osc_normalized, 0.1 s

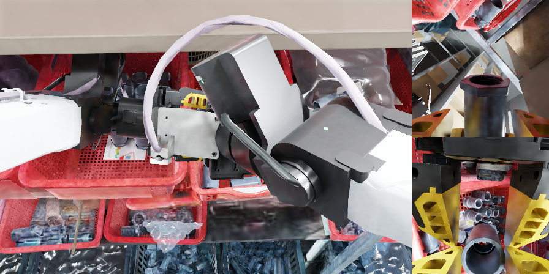R 334 -11 233, 67 24 -71, 74 -7 67, 33. L 354 -2 210, -3 -98 -18, 74 -14 66, 47. Camera 50 14 616, 58 -2 -82, -3 -100 0

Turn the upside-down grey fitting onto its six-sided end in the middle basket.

[-0.015, -0.099, -0.013, 0.066, 0.034, -0.069, 0.53, -0.005, 0.015, -0.020, 0.034, -0.042, -0.012, 0.01]
